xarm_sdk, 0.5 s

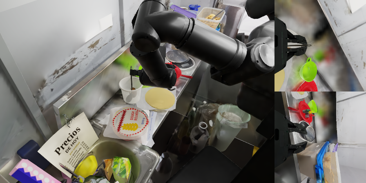R 377 -211 116, 95 19 -25, 19 -98 -2, 35. L 476 282 137, 91 9 -40, -9 -91 -40, 8. Camera -159 757 740, 57 -46 -68, -62 -78 0
right.set_servo_cartesian([376.8, -210.6, 116.1, -174.9, -75.4, 5.8])
right.set_gripper_position(313)
left.set_servo_cartesian([476.0, 281.8, 137.0, -134.9, -55.7, -45.1])
left.set_gripper_position(76)

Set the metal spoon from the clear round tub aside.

right.set_servo_cartesian([379.8, -196.7, 116.1, -178.6, -75.1, 12.3])
right.set_gripper_position(309)
left.set_servo_cartesian([468.9, 276.0, 180.6, -135.0, -55.6, -44.9])
left.set_gripper_position(0)
